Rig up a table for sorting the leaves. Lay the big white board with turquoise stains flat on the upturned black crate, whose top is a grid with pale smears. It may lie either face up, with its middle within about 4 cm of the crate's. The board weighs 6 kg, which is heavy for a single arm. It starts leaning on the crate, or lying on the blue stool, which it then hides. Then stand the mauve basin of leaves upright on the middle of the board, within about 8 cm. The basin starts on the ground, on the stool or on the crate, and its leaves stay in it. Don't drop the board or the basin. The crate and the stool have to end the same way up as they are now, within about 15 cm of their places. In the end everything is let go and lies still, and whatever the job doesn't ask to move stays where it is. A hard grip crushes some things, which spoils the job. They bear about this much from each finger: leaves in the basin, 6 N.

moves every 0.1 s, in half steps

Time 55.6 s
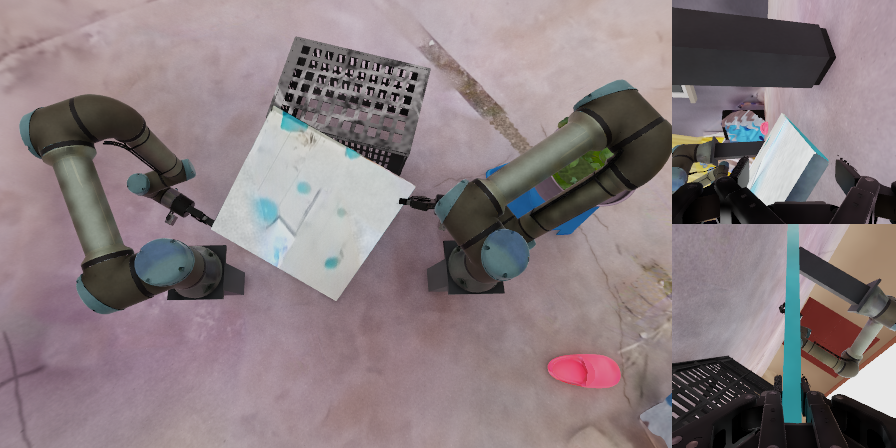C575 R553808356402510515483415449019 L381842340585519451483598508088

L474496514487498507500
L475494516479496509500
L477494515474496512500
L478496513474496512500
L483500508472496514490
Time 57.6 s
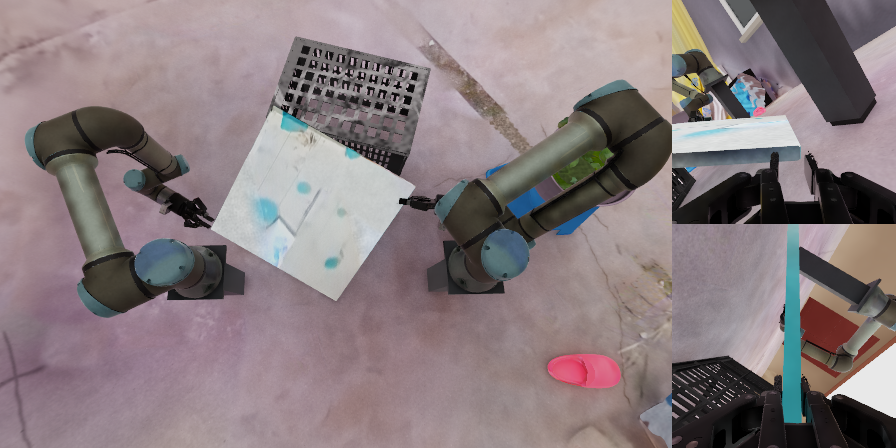C575 R553808356402510515483415449019 L373847344586510450453555431029

L500506500483496508500
L500504500487498507500
L500504500487498507500
L500504500485498507500
L500504500483498508500
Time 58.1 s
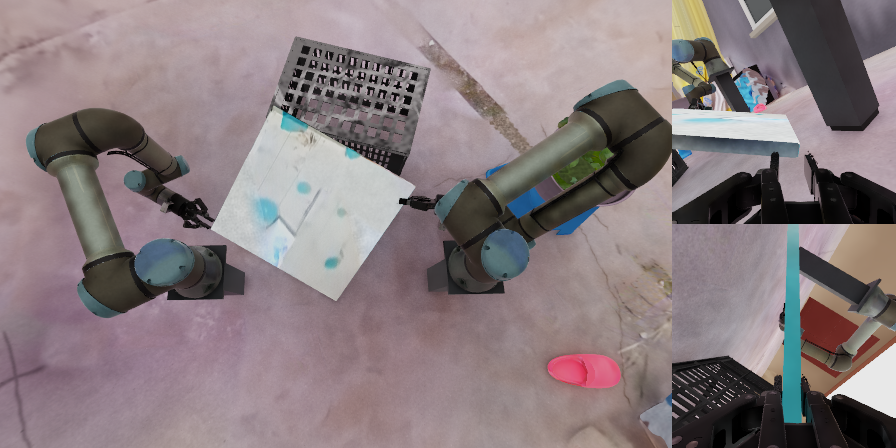C575 R553808356402510515483415449019 L372849344586510450451543424029

L500504500483498508500
L500504500483498508500
L498504500481496508500
L498504500477496509500
L500504500478496511500
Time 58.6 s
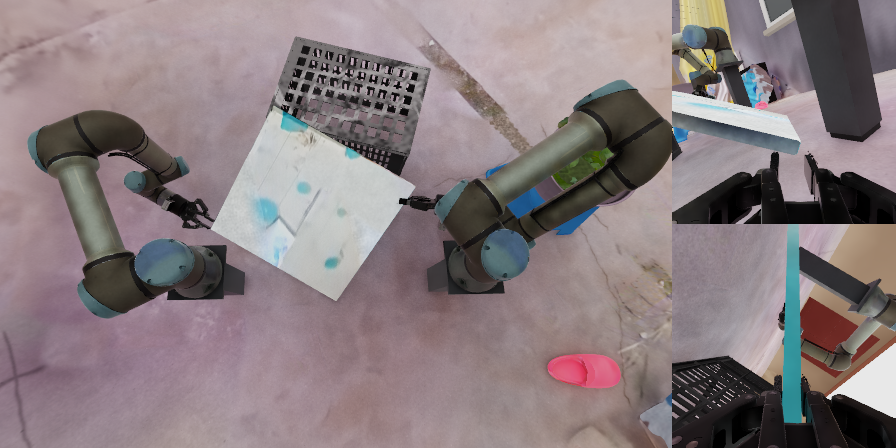C575 R553808356402510515483415449019 L372850344587508451451528418029

L502504500481498508500
L500504500481496508500
L500502500479496509500
L500500500485496507500
L502500500493500504500
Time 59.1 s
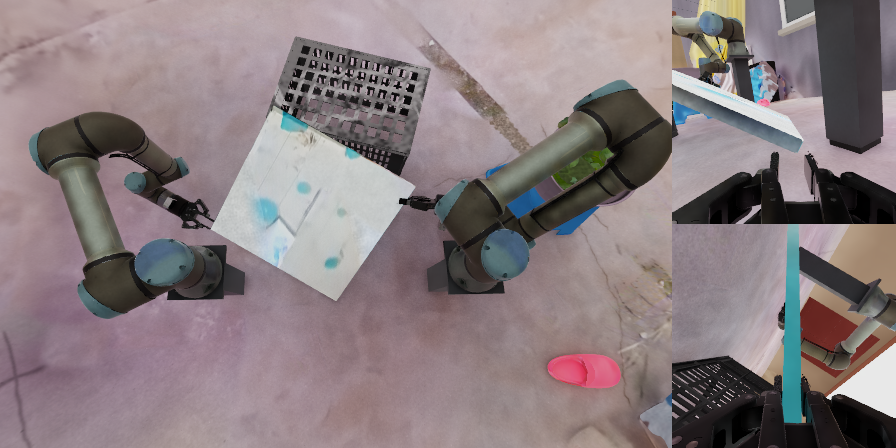C575 R553808356402510515483415449019 L372850344587507452451513414029

hold
hold
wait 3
L504498499
L505500497
L505500497
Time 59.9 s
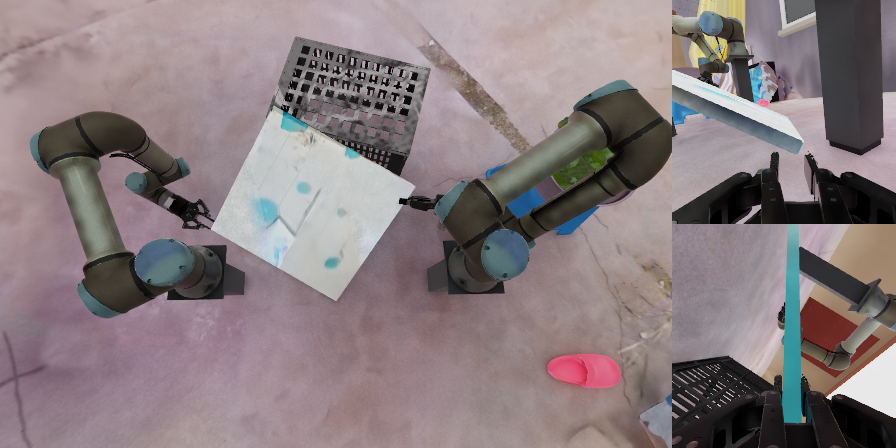C575 R553808356402510515483415449019 L373850343587507452451513414029

L504500499
L506500499
L506500499
L504500499
L503500497
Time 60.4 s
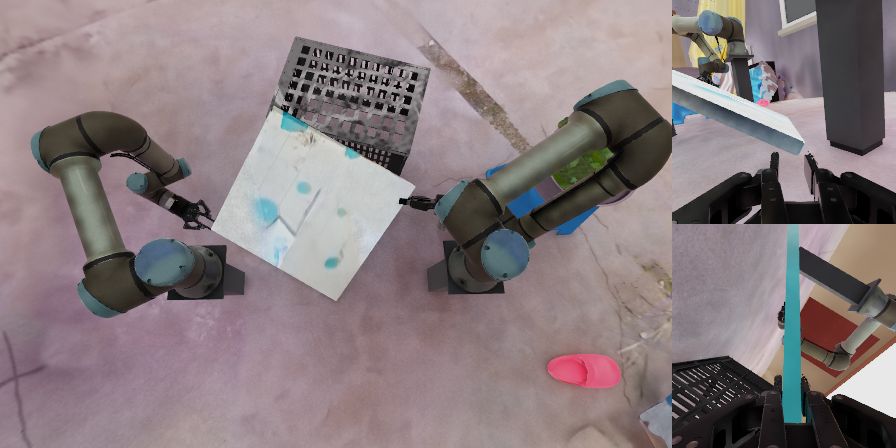C575 R553808356402510515483415449019 L374850343587507452451513414029

L505500497
L505500497
L506500499
L504500499
L506500499
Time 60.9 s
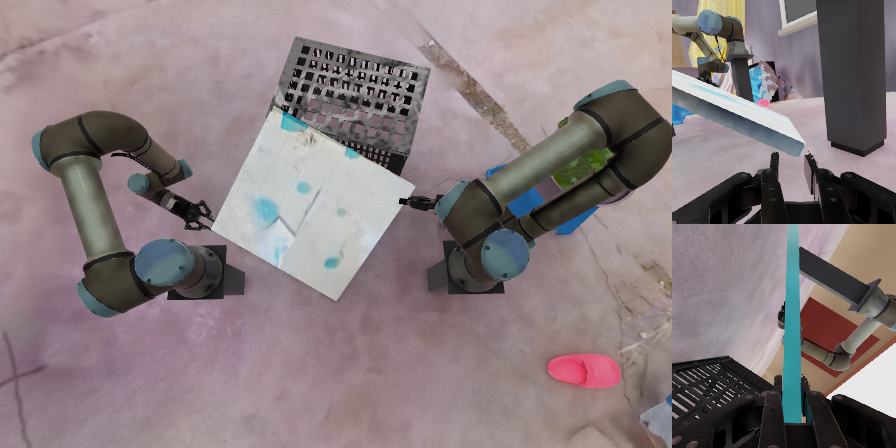C575 R553808356402510515483415449019 L375851342587507452451513414029

L503500497
L504500499
L504500499
L506500499
L505500497
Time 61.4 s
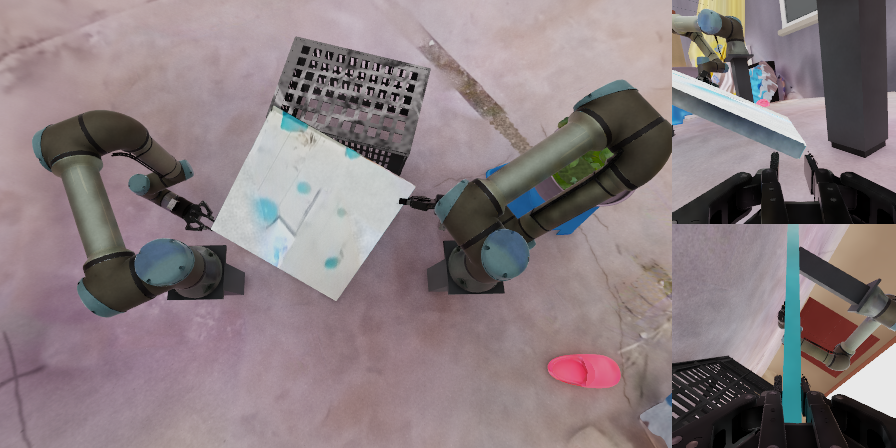C575 R553808356402510515483415449019 L376851342587507452451513414029

L505500497
L505500497
L506500499
L504500499
L504500499
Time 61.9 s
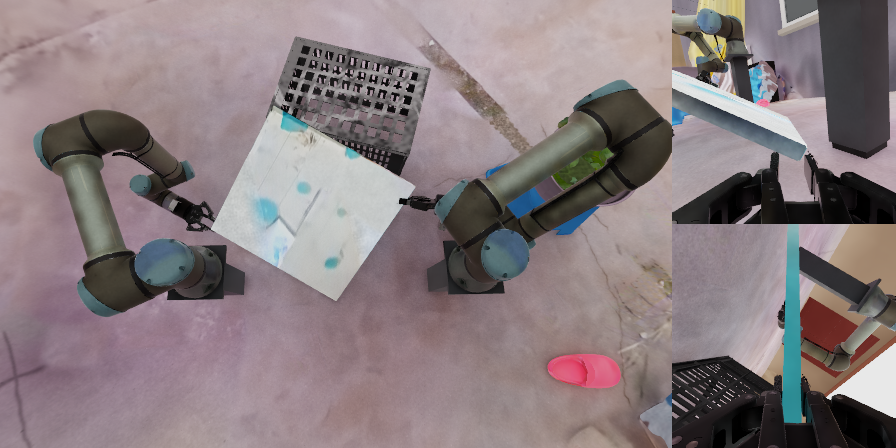C575 R553808356402510515483415449019 L377851341587507452451513414029

L503500497
L505500497
L505500497
L506500499
L504500499
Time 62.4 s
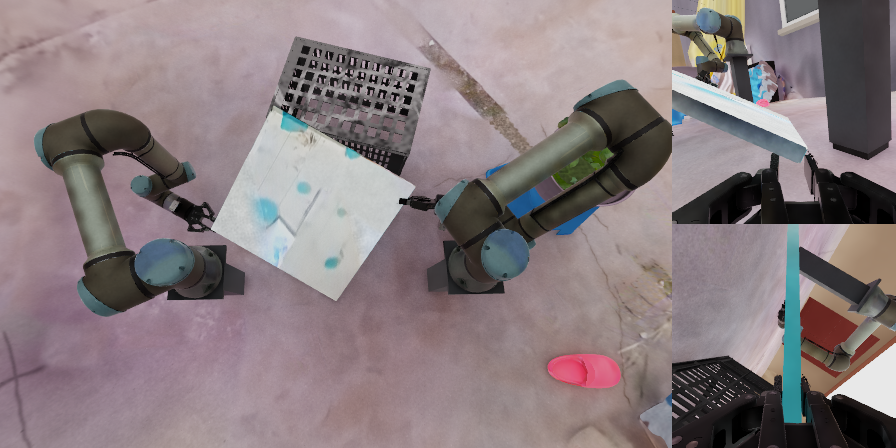C575 R553808356402510515483415449019 L378851341587507452451513414029

L504500499
L505500497
L505500497
L505500497
L504500499
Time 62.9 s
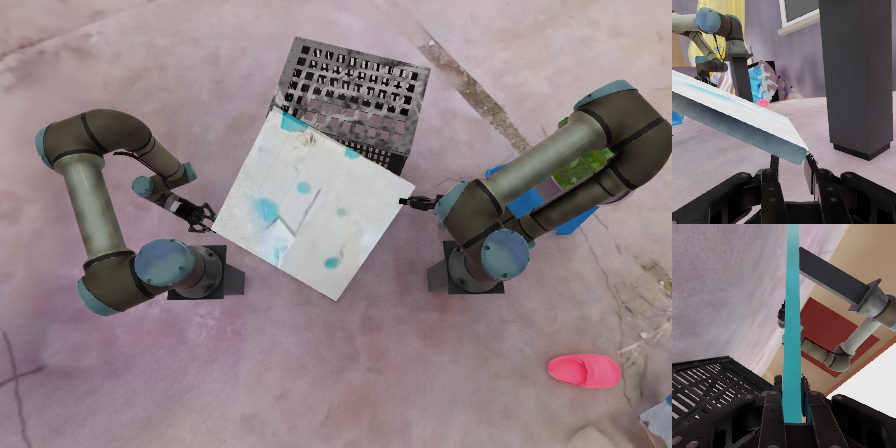C575 R553808356402510515483415449019 L379851340587507452451513414029

L506500499
L506500499
L505500497
L505500497
L505500497
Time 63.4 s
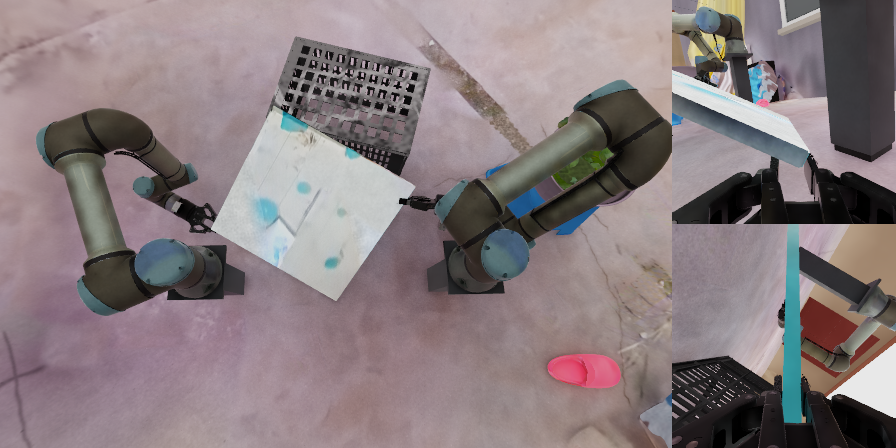C575 R553808356402510515483415449019 L380851340587507452451513414029

L503500497
hold
L500498498
hold
L500496498
hold
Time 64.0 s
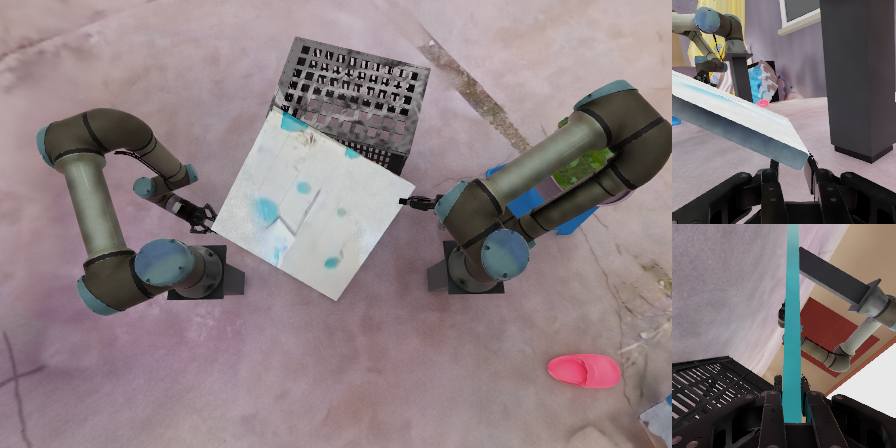C575 R553808356402510515483415449019 L380851339587507452451513414029

hold
L500500500
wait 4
L500500502
L500498502
hold
L502498502
hold
L502498502
hold
L501498504
L500500500
hold
L500502500
L500504500
L500506498
L500506498
L500504498
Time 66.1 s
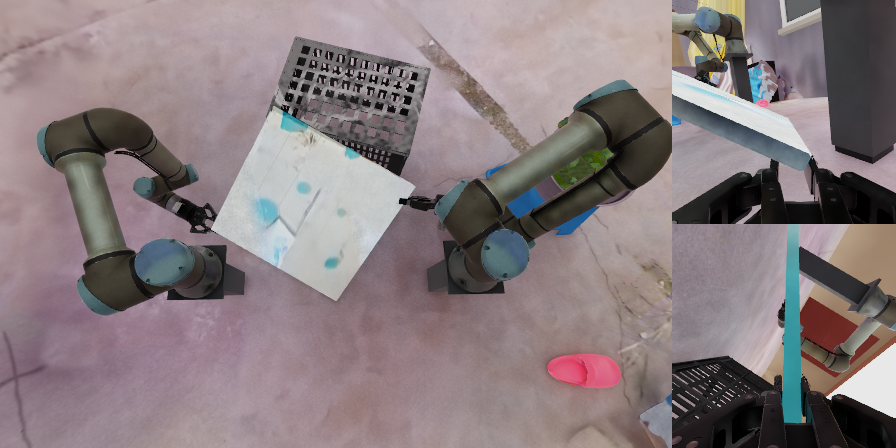C575 R553808356402510515484415450019 L381851339587507452451513414029

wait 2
L500502500
L500500500
R500498498 L500498500
L502498500
R500498500 L502496502
R500498500 L500496502
L500494502
R502498500 L500494502
R502498502 L500494502
L500494502
L500494502
L500494500
L500494500
L500494500
L500494502
L500494502
R500498502 L500492500
R500496502 L500492500
R500496500 L500490498
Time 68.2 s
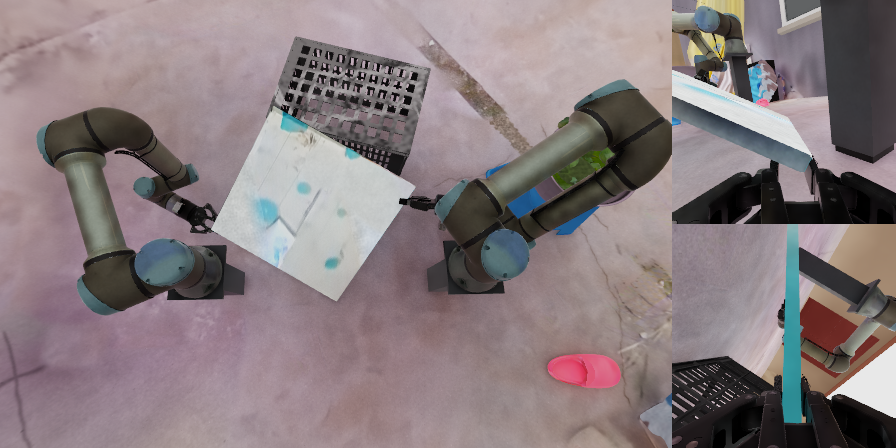C575 R553808356402510515484415449019 L381850339587507452451513414029

R498494500 L500490498
R498494500498500500490 L500488498496500501500
R498494500 L500488498
R498494498496500501490 L499486496
R498492498 L499484496
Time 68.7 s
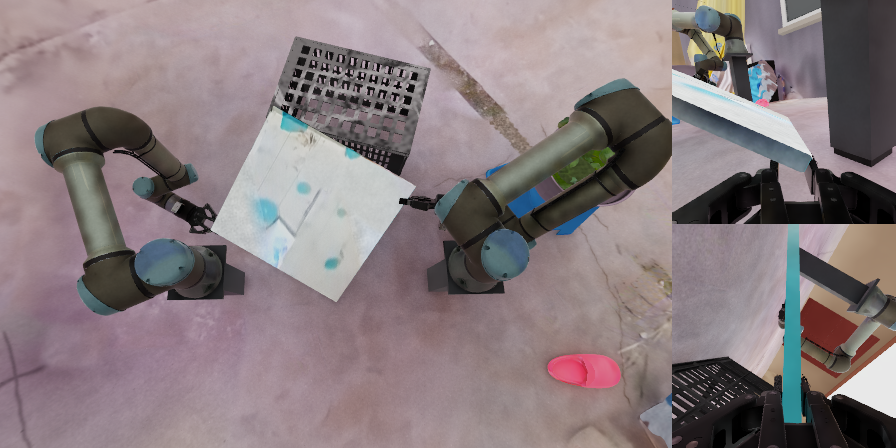C575 R553807356402511515483415450019 L381849338587507451451512414029

R498492498497500503490 L499482494496500499500
R500490498 L499482496
R498490498495500503490 L499480494494500499500
R500490498 L499480494
R498490498494502501490 L498478492494500501500
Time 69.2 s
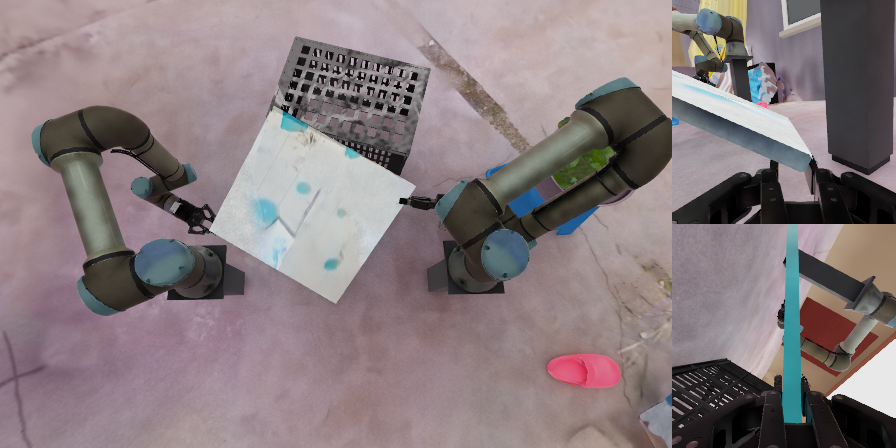C575 R553806355402510514484413453019 L380846337587506451451510413029

R498488498 L498478492
R498488498494502501490 L498476492494500501500
R498488498 L499476494494500499500
R498486498494500501490 L498474492492500500500
R498486498494500501490 L498474492492500500500
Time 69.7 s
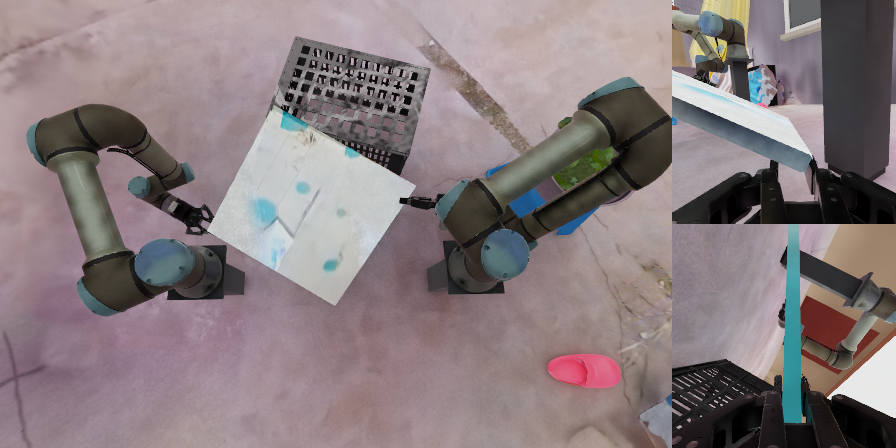C575 R553804355402510515484412456019 L380843335587505451451506413030

R498486498493500504490 L498474490492500502500
R498486498495500503490 L498474492494500501500
R498484498495500503490 L498472492494500501500
R498486500494500501490 L499472494494498499500
R498484500494500501490 L499472494494500499500
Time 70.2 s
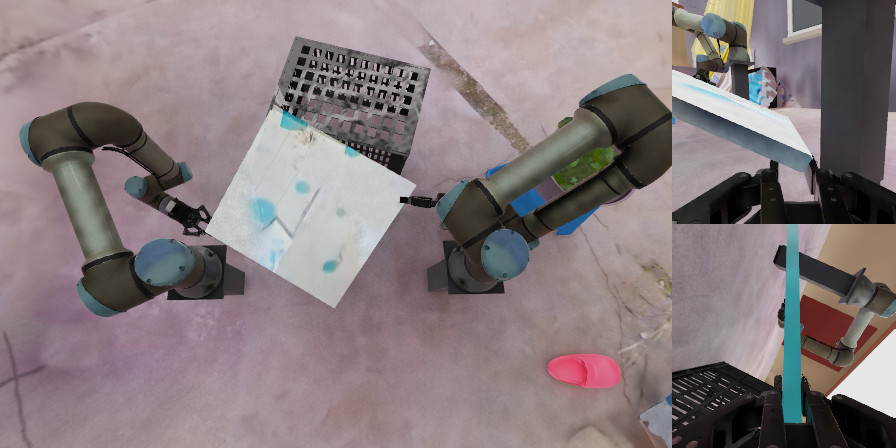C575 R553801355401509514486410460019 L379838334587504451451502413029

R498484500494500501490 L499472494494500499500
R498484500494500501490 L499470494494500501500
R498484500494500501490 L499470494492500500500
R498484502494500501490 L499472494492500500500
R497484503494500501490 L499474496492500500500
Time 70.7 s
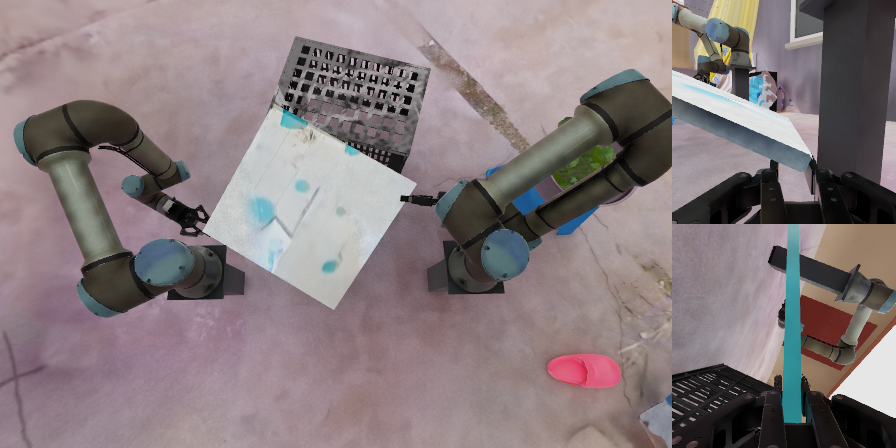C575 R553798355401510514486408464019 L379833332587502451451498413029

R497484503494500501490 L499474496494500501500
R497484503494500501490 L499472494494500501500
R498484502 L499472494494500499500
R497486503494500501490 L499474496494500499500
R498486502 L499476496494500499500
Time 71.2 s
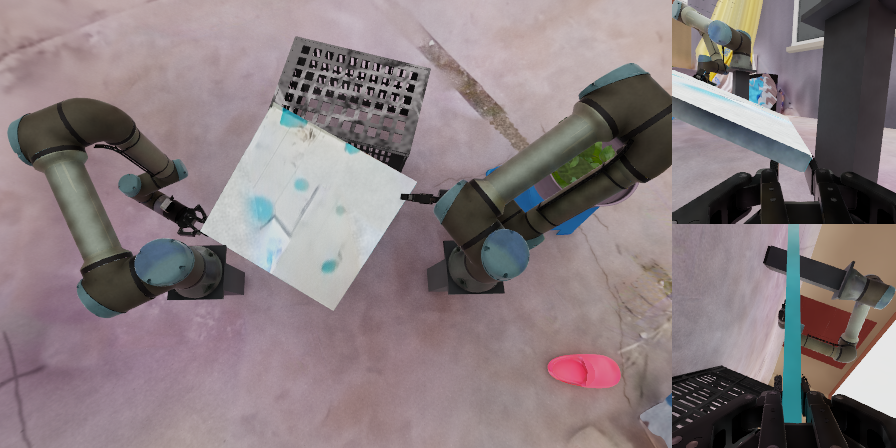C575 R552796356401510513486407467019 L379829332587501450451494413029

R498488502494502501490 L499478496
R498488500 L499478496494498499500
R498490500 L500480498
R498490502498500500490 L500482498
R498490502 L500484498496500499500
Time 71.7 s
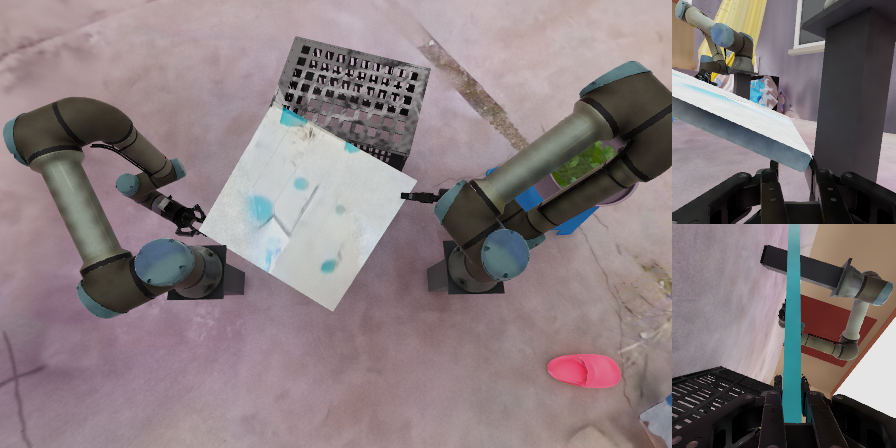C575 R552794356401510513486406469019 L378826331587500451451492413029

R498492502496500501490 L500486498
R498494502 L500488498
R498496500 L500490500
R498496500 L500492500
L502492500
L502492500
L502492498
L502494500
L502494500
L500494500
L500494500
R498496500 L500492500
R498494500 L500490500
R498492502498500502490 L500486498496500501500
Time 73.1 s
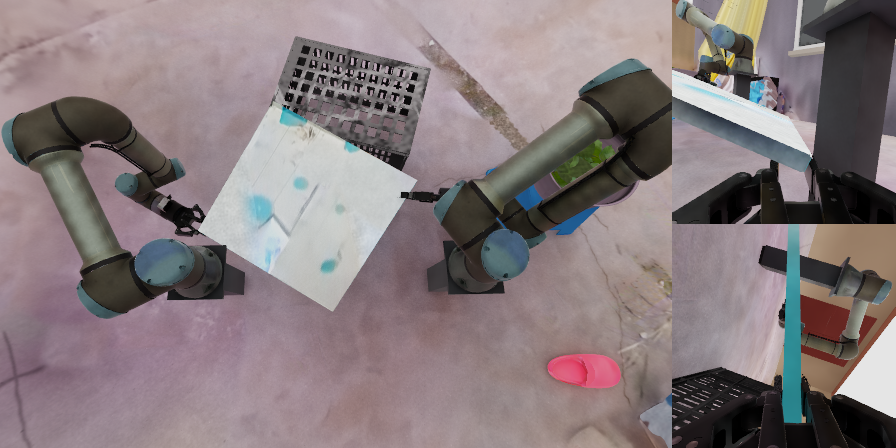C575 R552793356401510513486405470019 L378825331587499451451491413029

R498492502 L500484498
R498492502496500501490 L499482496
R500500500500500500490 L500500500
R500500500 L500500500
R501516496 L502512502
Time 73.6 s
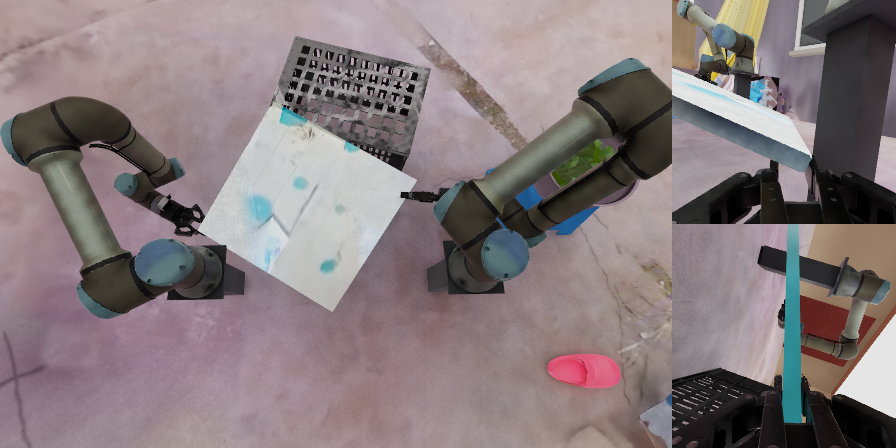C575 R552793356401510513487405471019 L378825331587500451451490413029

R503522495 L504514499
R505526493 L502522500
R504524491 L500522500
R504524491 L500522498
R501516496 L502524500
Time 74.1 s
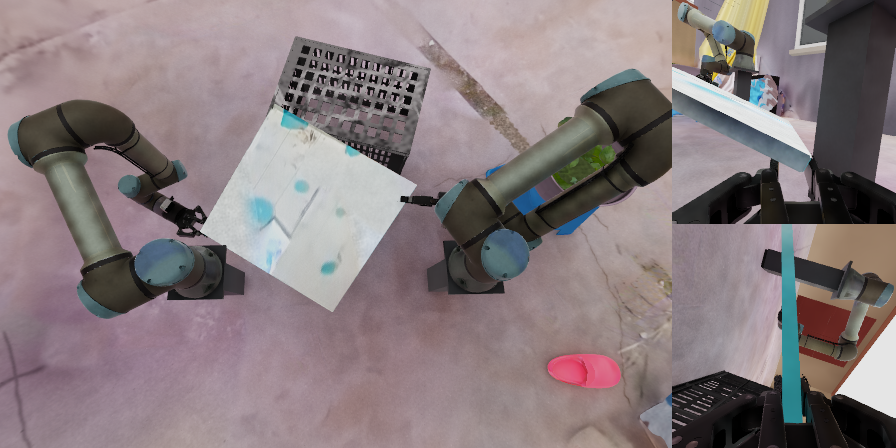C575 R552798354401510512487405471019 L378829331587499451451490413030

R502518498 L506524499
R501518496 L506514499
R503524493 L504514499
R503514493 L498516500
R503506497 L494522499
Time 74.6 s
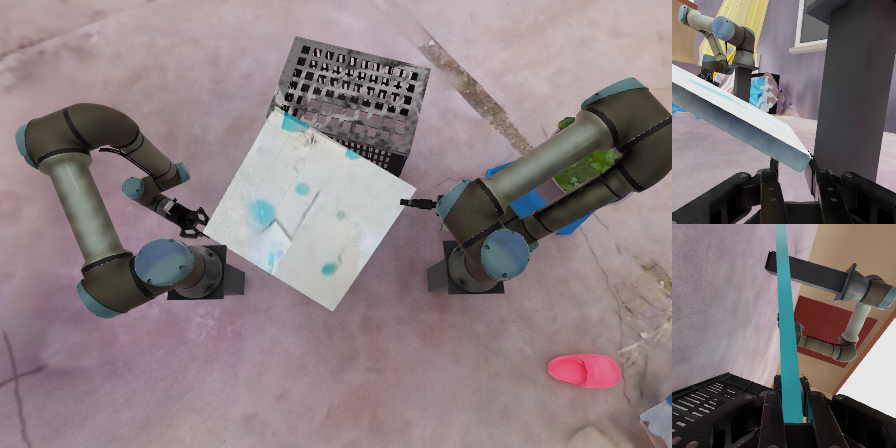C575 R553803353401510512487405471020 L378835331587500451451490413030

R504508499 L493520497
R504506499 L497510497
R502506500 L497504497
L497498495
R502496502 L500496498
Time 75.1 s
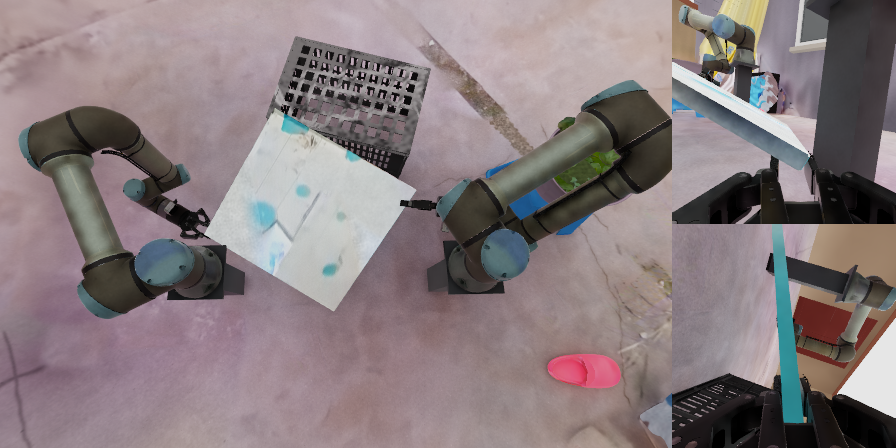C575 R553804352401510512487405471021 L378838331587500451451490413029

R502496502 L500496498
R500496502 L500494498
L500496498
L500496498
L500496500
L500494500
R500496502 L500494500
R500494502 L502492498
R500492502 L502490500
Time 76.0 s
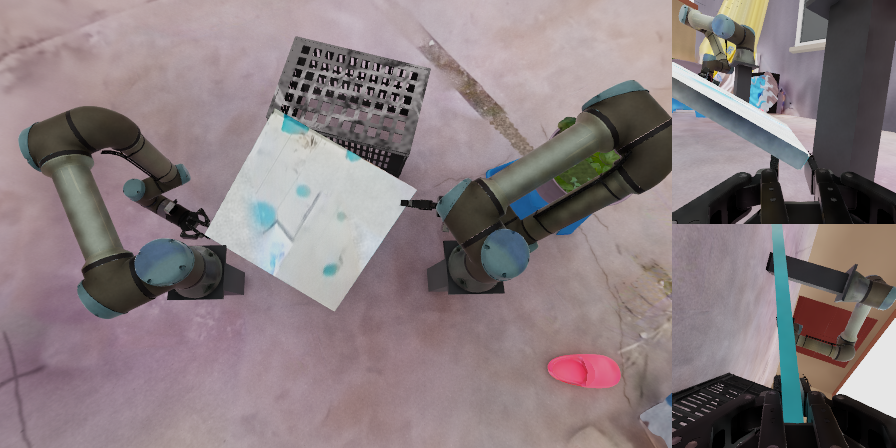C575 R554804353401510513487405471021 L378838331587499451451490413029

R500492502 L502488500
R498490502498500500490 L500488502
R498490502 L500486502
R499488504496500499490 L500486502
R499488504 L502484502496500499500
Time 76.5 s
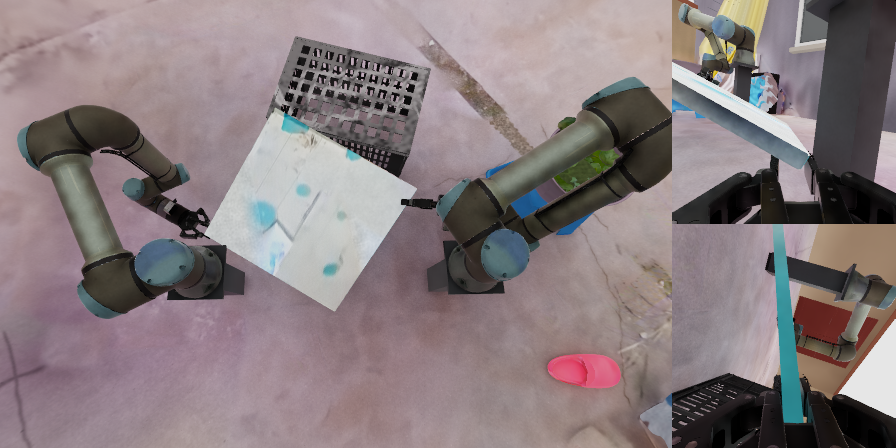C575 R554803353401511512486405472021 L378837331587499451451490413029

R499484504496502501490 L502482502
R499484504 L502480502494500499500
R499480504496502501490 L502478502
R499482506494500499490 L502476502494500499500
R499480504494500499490 L502474502494500499500
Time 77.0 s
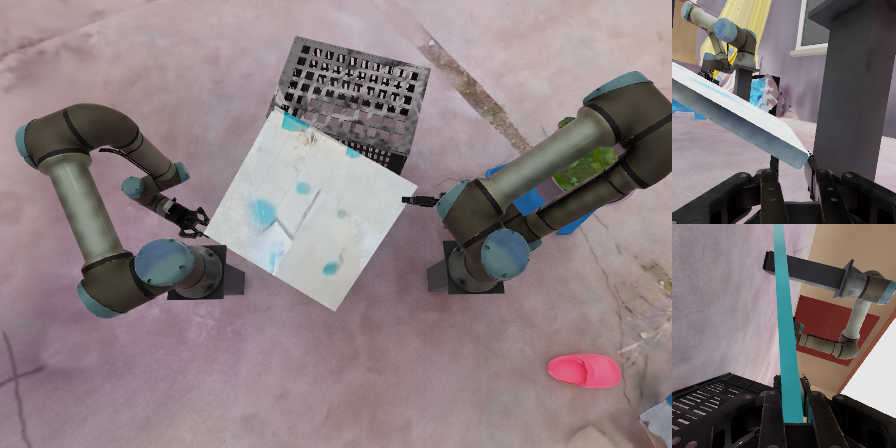C575 R554800354401512513485404474021 L378834331587498451451487414030

R499478504494500501490 L502474502494500499500
R499476504494502501490 L502474502493500497500
R499476506494502501490 L502472502493500497500
R497476507494500499490 L502472502491500498500
R497474507494500499490 L502470500492500500500
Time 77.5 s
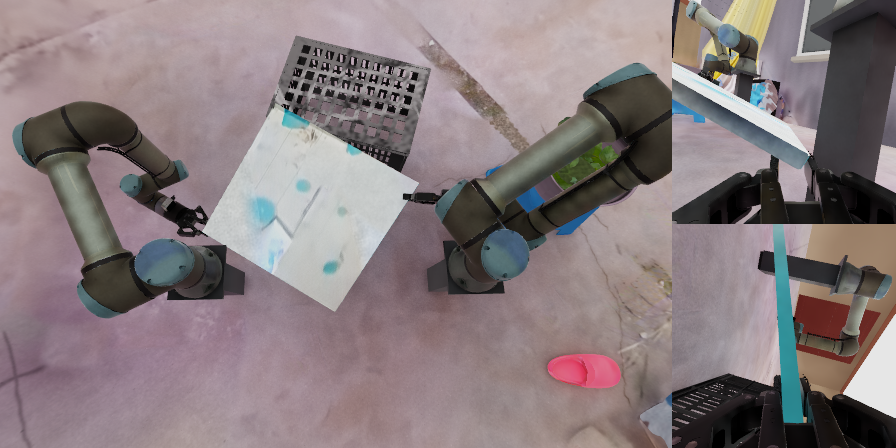C575 R554795355402513512485404478021 L378829331587495451451484414030

R497472507492500500490 L502468500491502498500
R497472507492502502490 L502466500493502497500
R497472507492500502490 L502466500493500497500
R497470507492500500490 L502466500493500497500
R500470508492500500490 L504464499493500495500
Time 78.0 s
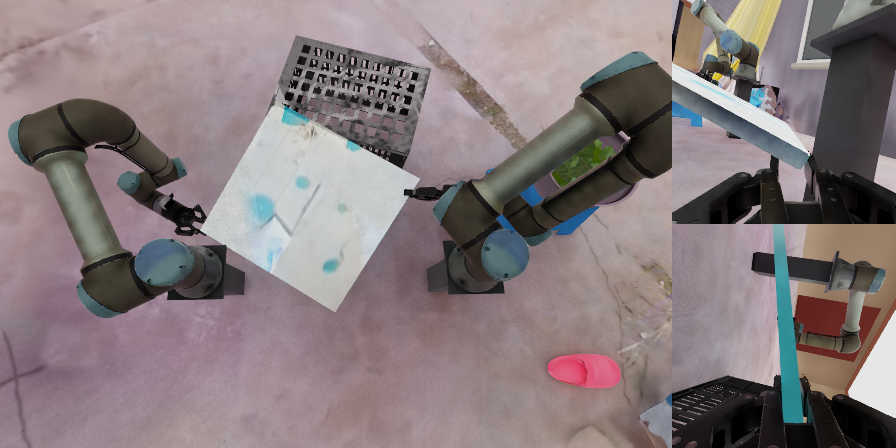C575 R554789357402514512484403484021 L379823331587492451450481416029

R500470510492500500490 L504464499493500495500
R501470512492500500490 L504464499494500493500
R499470513490500500490 L504464501494500493500
R501470514490500500490 L505462503494500493500
R499468516490500500490 L505462505495500495500
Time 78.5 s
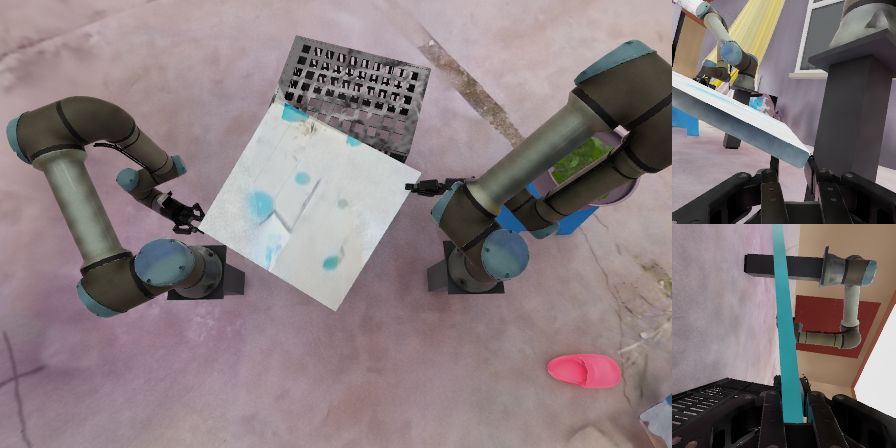C575 R554783359402515510484402491021 L379817331586487451449480416029

R502468520492500500490 L509460504496498493500
R503468522492500500490 L509462504496498491500
R505468525490498500490 L509460506497498488500
R504468528489498498490 L510460508497498488500
R507470533489498498490 L513462514499498488500
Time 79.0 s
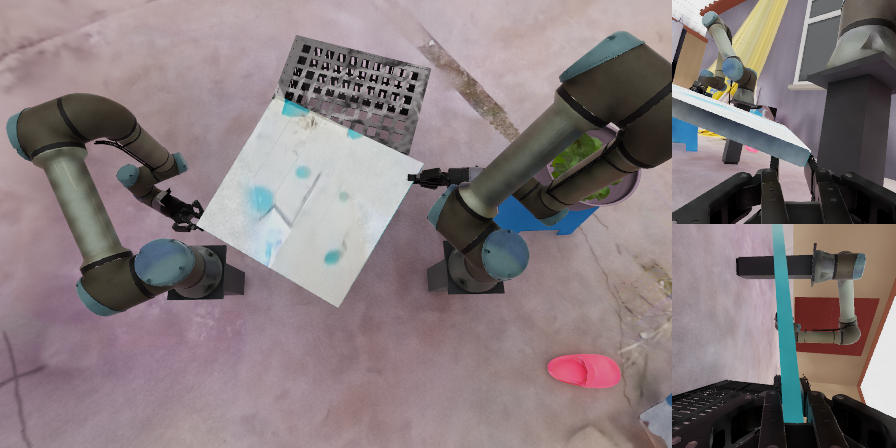C575 R555776365402517508483401498021 L381809333585480452449483416029

R508470535491500498490 L514462516499498488500
R509470541492498500490 L516464519501496487500
R509470543492498500490 L516464519503496487500
R509478541492498500490 L515470521503496487500
R508482535494498499490 L512474518504496489500
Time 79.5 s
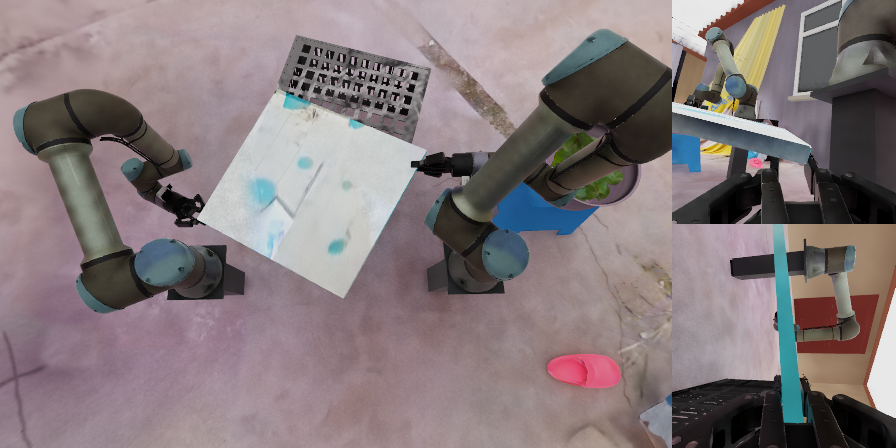C575 R557770373402518505482402504021 L385803337584473454450490414029

R507486531496498499490 L512480518504496491500
R506486527 L511482512502498491500
R506488527496500499490 L511482514502498491500
R506490529 L511484514504496491500
R509490533496498499490 L514484517504496491500
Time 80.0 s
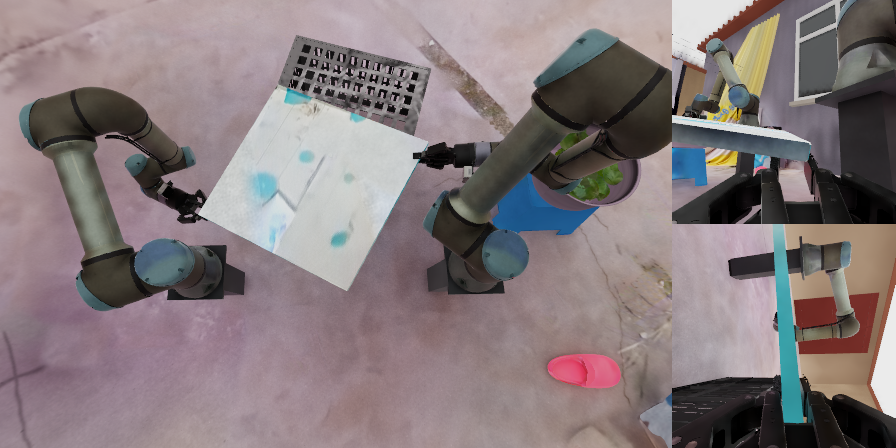C575 R559768379402519504482402507021 L387800340584469455452497412029

R509490533 L514486517504496491500
R509490533496498501490 L514486517504496491500
R507490533 L514488517504496491500
R508492535 L512486520504496491500
R500500500 L500500500500500500500
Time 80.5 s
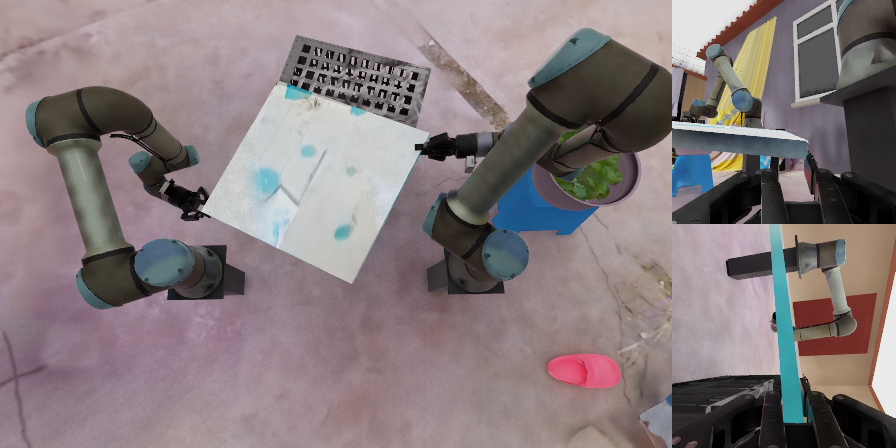C575 R560767385402518502482402509021 L389801342584469456454500411029

R500500500 L500500500
R494500483 L501498504
R493498475 L501498504
R495504477 L500508502
R491498467 L500502502
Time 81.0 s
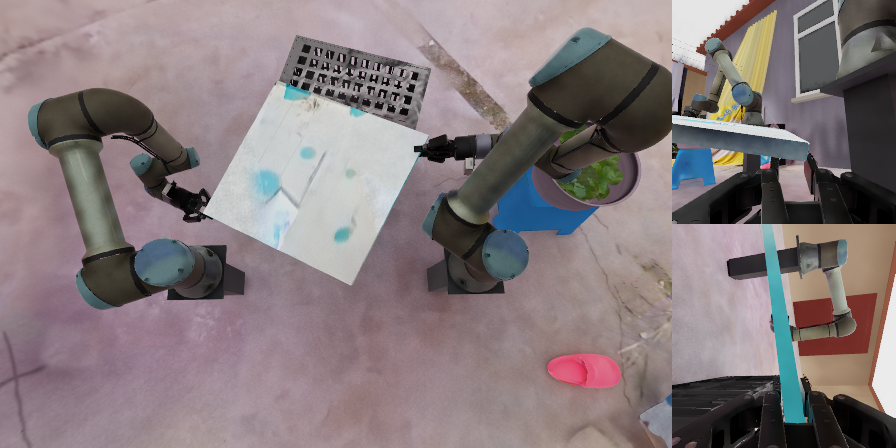C575 R559768382402518502482402509022 L389804342584469456454501411029

R489498459 L498506502497500495500
R493502477 L500516500
R497500484 L496514499
R501498496 L494514499
R501500494 L492520500
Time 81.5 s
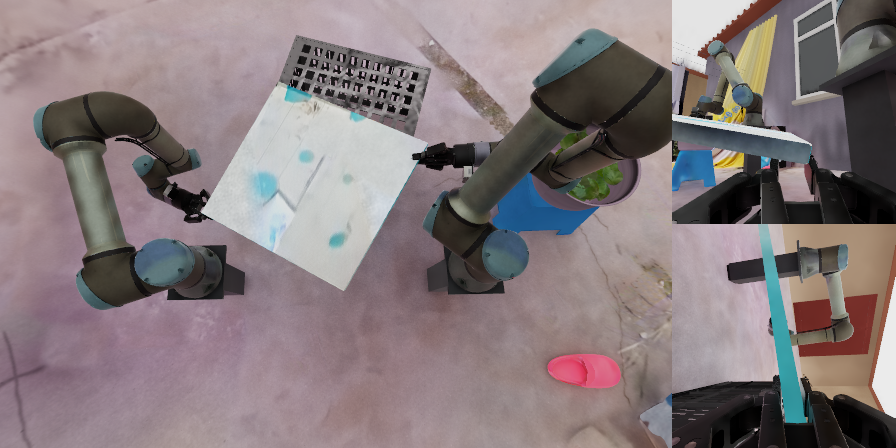C575 R558768377402518502482402509022 L388808342584469456454501411029

R499500494 L498520500
R500498490 L502522502
R499500494 L508520500
R499494494 L506512501
L504502501
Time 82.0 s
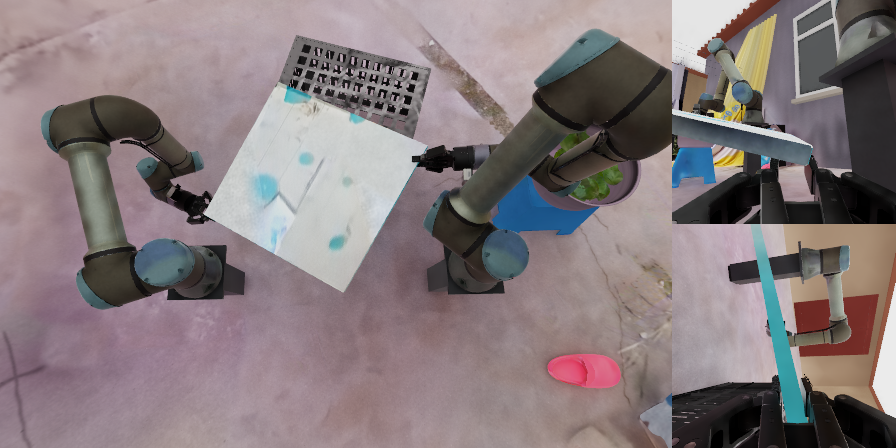C575 R558769376402519502482402508024 L389813342584469456454501411029

hold
L502496502
L502496500
L502496500
L502496500
L500496500
R498498502 L502494502507500494500
R499498504498498500490 L502494502516498490500
R499498506 L503492503525498484500
R499496506497500503490 L501490504527496484500
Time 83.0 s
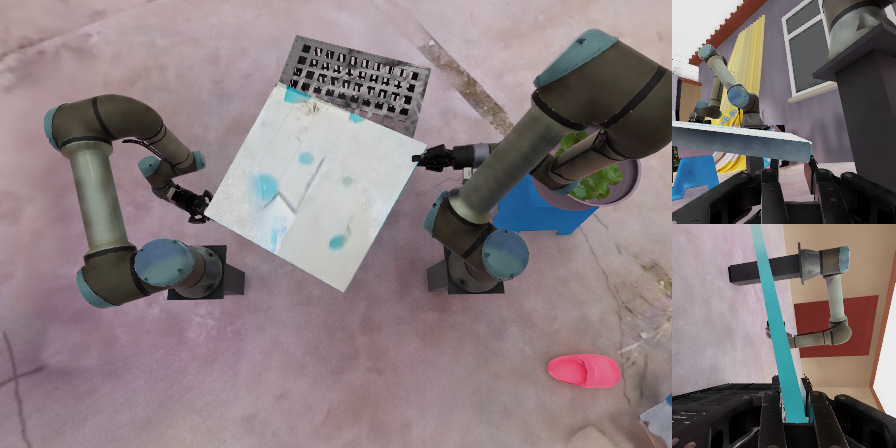C575 R558769376402519501482402509024 L389813343583469454455511411029

R500496508 L501486506529496482500
R503496512497500503490 L504482507527496482500
R504498518 L506478509523496485500
R504498518497498503490 L504476509520498488500
R502496520 L504472509514498489500
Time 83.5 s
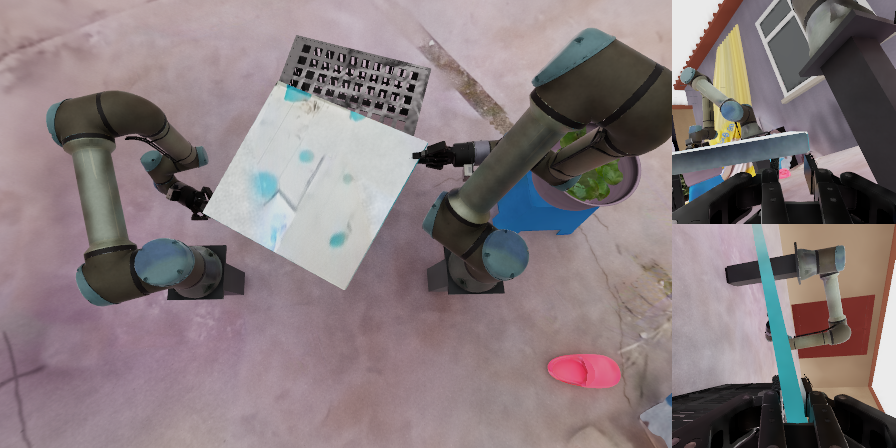C575 R558768379401517500483402511024 L390810344581469450461537415029

R503496522497498503490 L506472509508498490500
R503494526 L506468511503498493500
R504496528 L506468511499498496500
R502494530500498502490 L507466513493498497500
R501494533503496503490 L507468515491498496500
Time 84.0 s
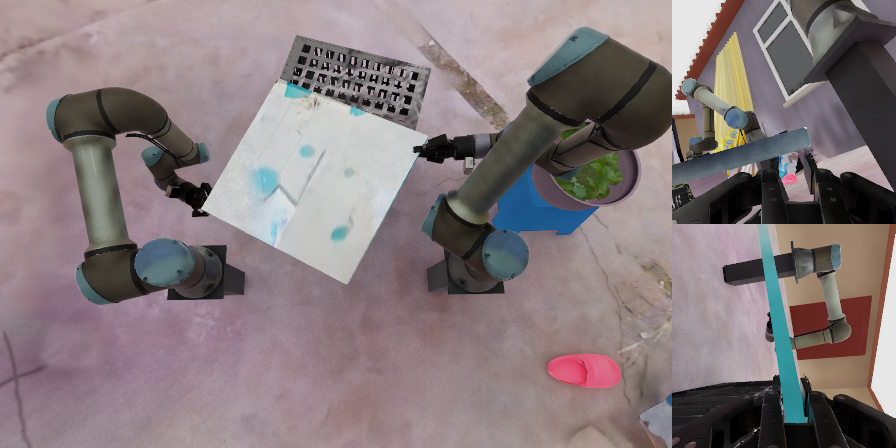C575 R559768384401516499484402511022 L392805346580466451464539415029

R501494524 L504476511491500498500
R500500500500500500490 L500500500500500500500
R500500500500500500490 L500500500500500500500
R498500490500500500479 L497530495507500503500
R498498498502500502478 L500524498
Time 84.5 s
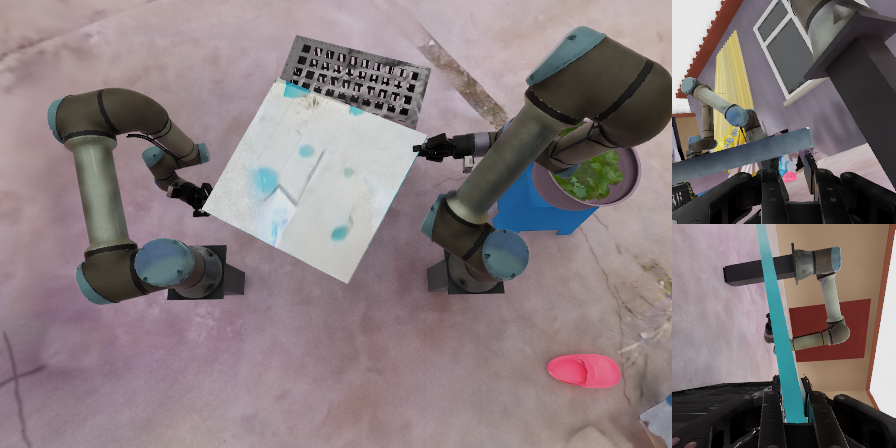C575 R559768384401515498485402510023 L392808347581467451464540416029

R498496490500500502478 L498522500
R496498493500500500477 L502522502
R497494486 L502520502
R496500482 L502522502
R497502474 L498522502
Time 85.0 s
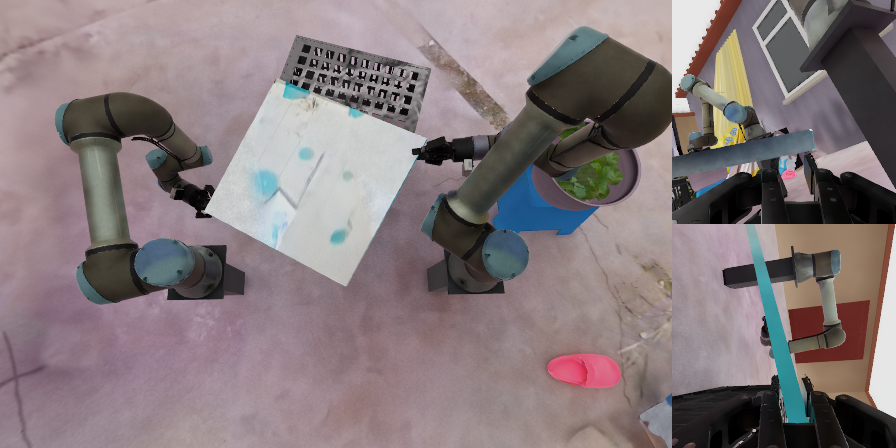C575 R558768381401515497485402510026 L392814347580467450464540416029

R498500474 L498524500
R498500474 L498516500
R498500474 L500516498
R497502476 L500508500
R497502474 L498514500
